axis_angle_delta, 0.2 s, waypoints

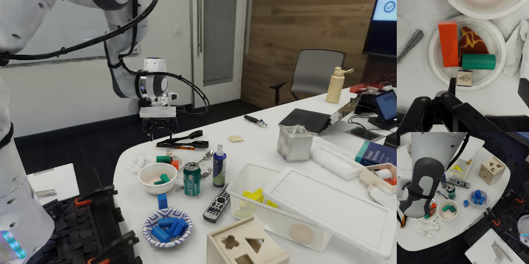R 492 377 129, 1 -2 -100, -87 49 -2, 78. Camera 142 -521 628, 46 77 -44, 86 -51 -1

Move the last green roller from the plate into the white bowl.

position: 0.0 0.0 -0.4; rotation: 0.74 -0.61 0.29 0.1; gripper: 7.8
